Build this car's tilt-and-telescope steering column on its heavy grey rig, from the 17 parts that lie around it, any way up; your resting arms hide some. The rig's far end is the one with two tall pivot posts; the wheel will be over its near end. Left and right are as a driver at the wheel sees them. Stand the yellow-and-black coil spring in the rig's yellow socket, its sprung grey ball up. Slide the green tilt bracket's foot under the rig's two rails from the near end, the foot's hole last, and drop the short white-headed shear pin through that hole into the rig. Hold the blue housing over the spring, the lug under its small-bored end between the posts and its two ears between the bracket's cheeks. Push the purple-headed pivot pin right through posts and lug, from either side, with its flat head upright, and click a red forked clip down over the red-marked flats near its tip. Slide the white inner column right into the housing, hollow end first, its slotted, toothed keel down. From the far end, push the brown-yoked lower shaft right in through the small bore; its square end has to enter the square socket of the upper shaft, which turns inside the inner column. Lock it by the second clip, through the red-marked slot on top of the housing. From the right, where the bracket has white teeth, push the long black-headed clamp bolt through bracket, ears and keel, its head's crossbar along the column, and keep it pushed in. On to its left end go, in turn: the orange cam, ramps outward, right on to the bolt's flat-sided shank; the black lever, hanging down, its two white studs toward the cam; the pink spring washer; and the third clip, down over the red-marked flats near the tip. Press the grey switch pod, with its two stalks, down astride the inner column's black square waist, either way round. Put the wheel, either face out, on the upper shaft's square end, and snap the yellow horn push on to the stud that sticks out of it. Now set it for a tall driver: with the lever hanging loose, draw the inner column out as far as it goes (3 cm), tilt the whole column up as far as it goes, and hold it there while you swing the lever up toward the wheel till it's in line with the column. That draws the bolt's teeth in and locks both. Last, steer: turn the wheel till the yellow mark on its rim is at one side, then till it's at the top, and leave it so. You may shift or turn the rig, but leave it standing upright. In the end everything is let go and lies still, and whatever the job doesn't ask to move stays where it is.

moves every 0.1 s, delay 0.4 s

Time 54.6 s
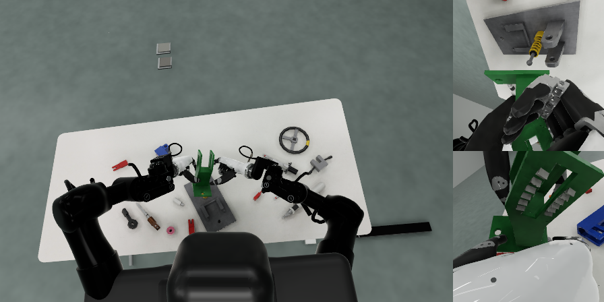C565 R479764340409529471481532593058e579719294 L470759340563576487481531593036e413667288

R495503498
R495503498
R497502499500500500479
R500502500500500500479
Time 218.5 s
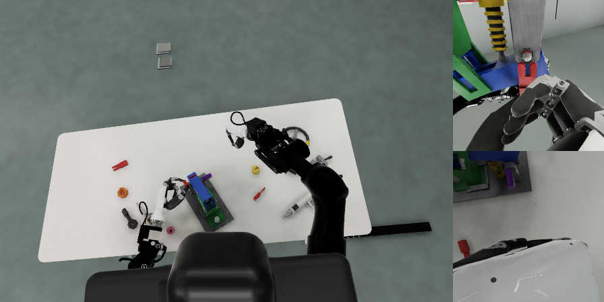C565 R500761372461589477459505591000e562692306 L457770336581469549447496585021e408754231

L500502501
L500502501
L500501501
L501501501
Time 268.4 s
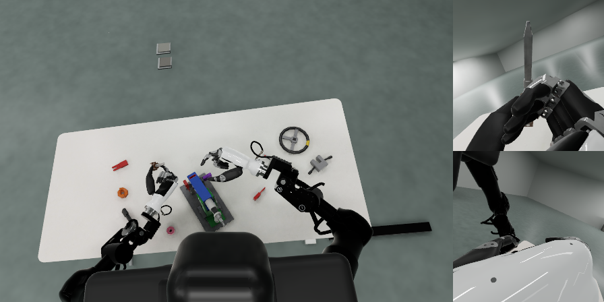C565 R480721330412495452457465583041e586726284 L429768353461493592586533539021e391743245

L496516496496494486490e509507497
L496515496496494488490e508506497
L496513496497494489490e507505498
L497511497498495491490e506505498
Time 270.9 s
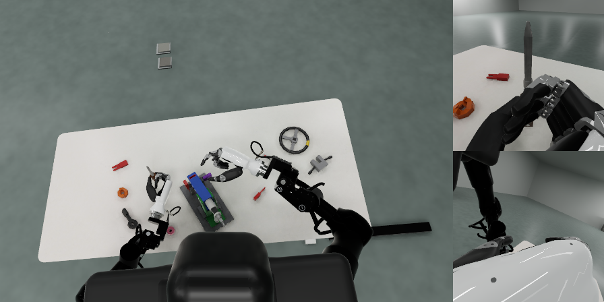C565 R480721330412495452457465583042e586726284 L423785350446530578582500557021e399749242

L501504501
L501504501
L501503501
L501503501499500499490
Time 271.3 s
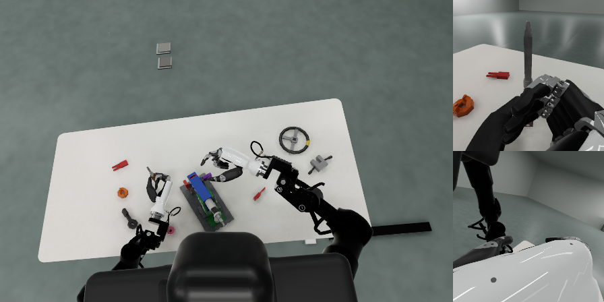C565 R480721330412495452457465583042e586726284 L422787350446530578582500557021e400750242

L501503501
L501503501
L501503501
L501503501
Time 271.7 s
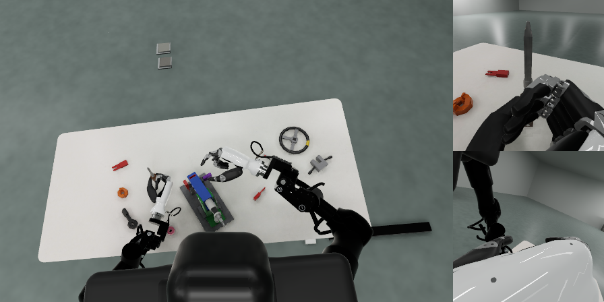C565 R480721330412495452457465583042e586726284 L423788350446530578582500557021e401750243

L501503500e506504497
L501503500e506504497
L501507499
L500505500
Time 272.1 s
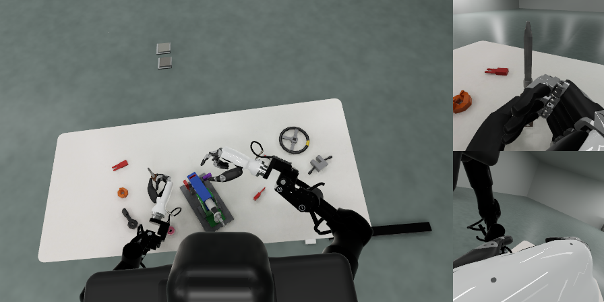C565 R480721330412495452457465583042e586726284 L423790351446531578582500557021e402751243

L501504500
L501503501
L501503501
L501502501
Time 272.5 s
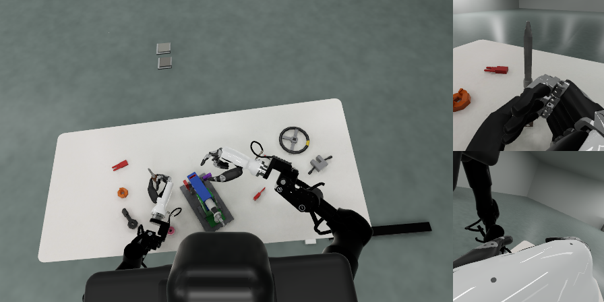C565 R480721330412495452457465583042e586726284 L423791350446531578582500557021e403752242

L501501501
L501501501
L501501500
L501501500
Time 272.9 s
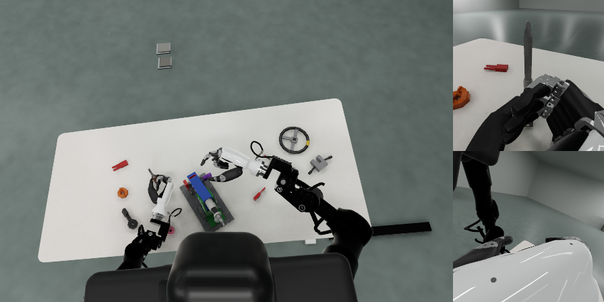C565 R480721330412495452457465583042e586726284 L422793351446531578582500557021e404752243

L501502500e505503497
L501503500e506503497
L502505499
L501503499
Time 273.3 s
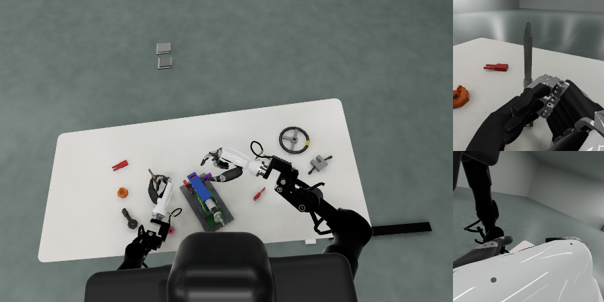C565 R480721330412495452457465583042e586726284 L422793351446531578582500557021e404752243

L500500500
hold
hold
hold
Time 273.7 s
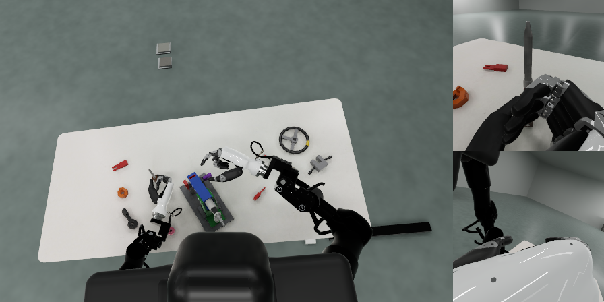C565 R480721330412495452457465583042e586726284 L423793351446530578582499557021e406753242

hold
L499500500501500500528
L500500500501500500528
L500501500500500500518
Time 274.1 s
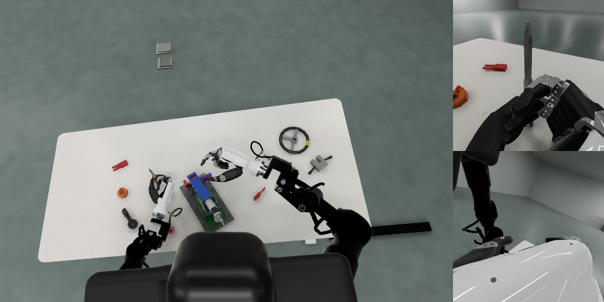C565 R480721330412495452457465583042e586726284 L423793351446531578582500557021e406753242

L501500500500500500506
hold
hold
hold
hold
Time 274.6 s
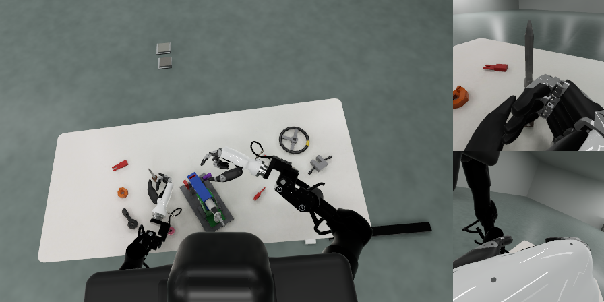C565 R480721330412495452457465583042e586726284 L422793351446531578582499557040e405753242

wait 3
L504492489
L509484479
L509473477499500500516
L508465480499500500516
L504477488500500500508
L500494495
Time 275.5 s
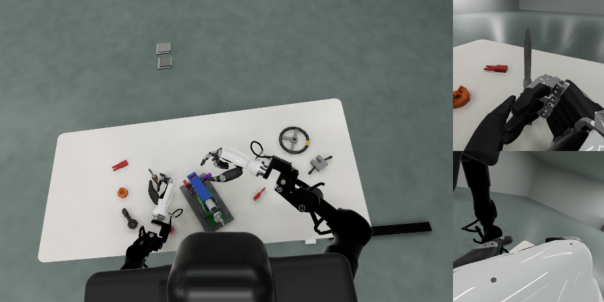C565 R480721330412495452457465583042e586726284 L425789347446530579582499557040e404752239

L498502498
L499501499
L498497501501501502500e497498500
L497485504504504506500e492495501
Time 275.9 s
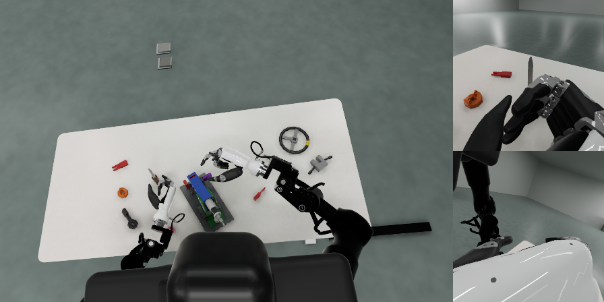C565 R480721330412495452457465583042e586726284 L427780342446531578582499557053e400750233

L496468508509508510500e485490501
L495453510513512516500e478484502
L497444509515516522500e472478503
L502438505516519527500e469472503
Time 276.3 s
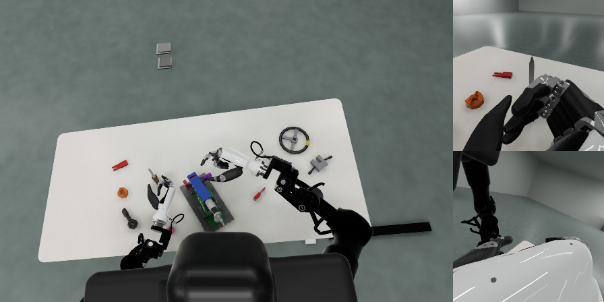C565 R480721330412495452457465583042e586726284 L427778343447527580584501555053e398748233

L508437498516521532500e467466503
L513442491515523536500e466459502
L517452485513524541500e467453502
L516465480511523546500e470448501
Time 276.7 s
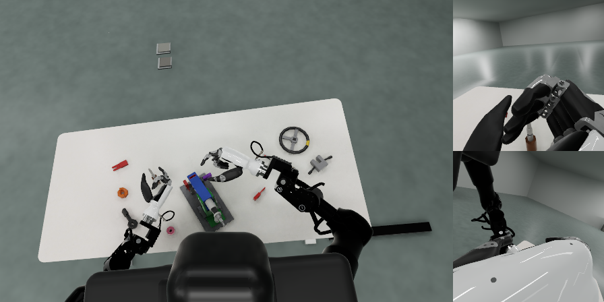C565 R480721330412495452457465583042e586726284 L428756346464494593592517536053e389740234

L511478477509521550500e475444499
L502489477507518553500e480441498
L491496479505515553500e486440496
L478500483505511553500e492440495
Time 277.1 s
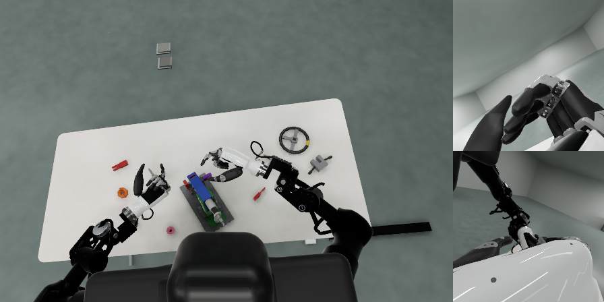C565 R480721330412495452457465583042e586726284 L435736340511466594577562514053e377723235

L468498487505506552500e498442493
L461493491505503550500e503445492
L459488493505501546500e507450492
L459479498507499540500e509456491
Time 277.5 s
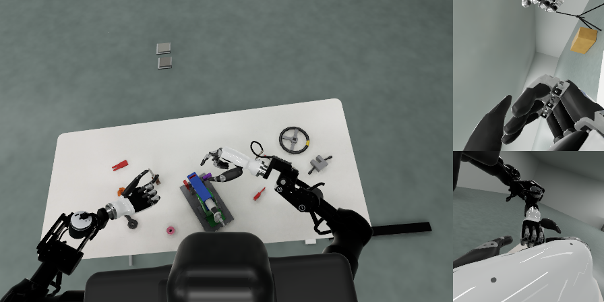C565 R480721330412495452457465583042e586726284 L432734331553483583514598511053e371701234

L466460506511499534500e511464491
L470487496502497527500e510470494
L478492495501498520500e508478495
L487491498502499512500e505487496
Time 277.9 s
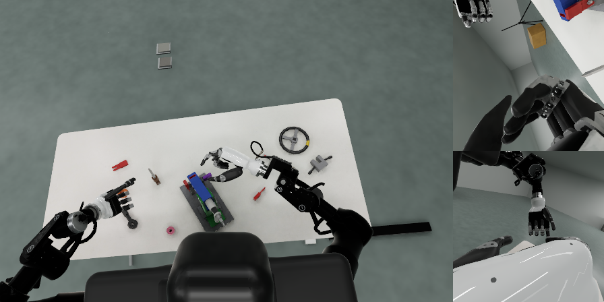C565 R480721330412495452457465583042e586726284 L416727330556511582451584522053e372682231

L496494500502499505500e502495498
L499498500
hold
hold
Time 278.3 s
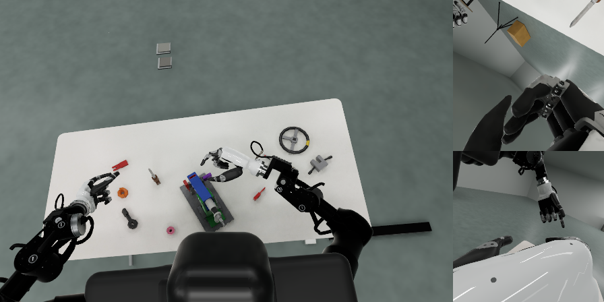C565 R480721330412495452457465583042e586726284 L407722329548523584428565523053e375672229

hold
L498499502e500501500
L492501505501499500500e498505501
L483506509503498501500e496511502
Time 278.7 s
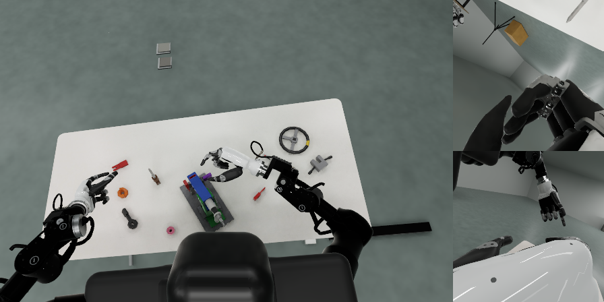C565 R480721330412495452457465583042e586726284 L407722329547523585427564523053e375672229

L477509513504497502500e493516503
L473510517505497503500e492521505
L468522516504497504500e492526507
L470527517504498506500e492530509
L476526521506500507500e492533513
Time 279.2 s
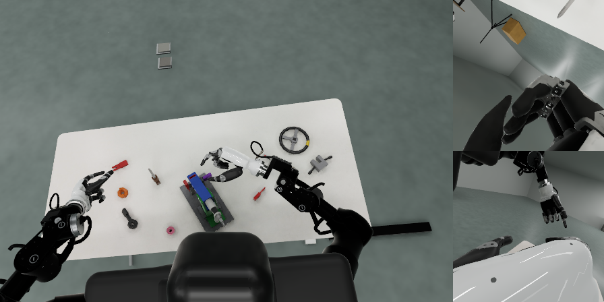C565 R480721330412495452457465583042e586726284 L400724332544522587424561523053e374676229

L481541518503502508500e494535516
L488555514499504510500e496535519
L500549518500508512500e499535523
L512549519500512513500e501534525
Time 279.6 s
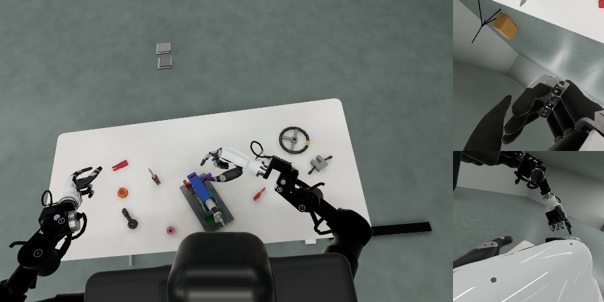C565 R480721330412495452457465583042e586726284 L386734340539520590417550525053e371686233

L523553516499515514500e504532527
L532550515499519515500e507530528
L540546513499521515500e509527528
L544544509499522514500e511524528
